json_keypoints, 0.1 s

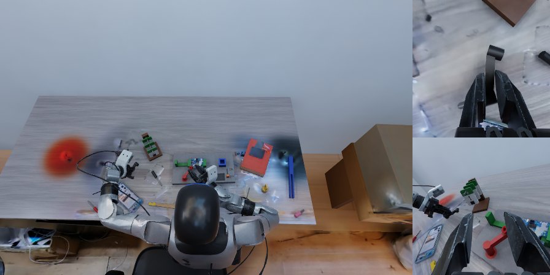R 268 52 137, 73 68 -7, 59 -69 -42, 35. L 302 349 43, 45 -19 -87, -36 -93 1, 10. Camera -99 -28 1049, 50 3 -87, 2 -100 -2
{"right": {"points": [180.4, -29.4, 146.1, 251.8, 70.8, 148.7, 284.3, 33.3, 125.6]}, "left": {"points": [247.8, 371.9, 147.4, 296.8, 335.2, 43.1, 307.7, 363.5, 42.7]}}

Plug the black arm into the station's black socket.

{"right": {"points": [172.1, 11.8, 143.2, 243.9, 111.3, 133.3, 278.6, 69.7, 121.7]}, "left": {"points": [232.5, 336.1, 164.2, 289.1, 272.2, 79.4, 297.0, 289.7, 73.8]}}
